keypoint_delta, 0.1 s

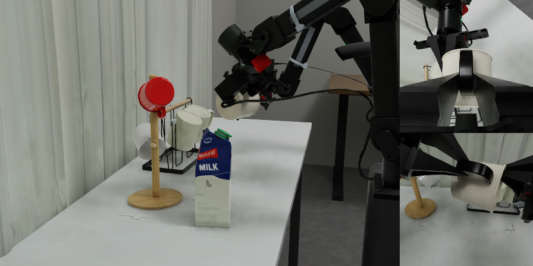R 87 230 1390, -63 -1 -77, -69 -46 56, 4. L 132 198 1305, 5 50 86, 54 71 -45, 16. Camera 465, 0 24 97, 100 0 0

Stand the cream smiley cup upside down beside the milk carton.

R499501500530518476475481520 L500501500490491506507513492
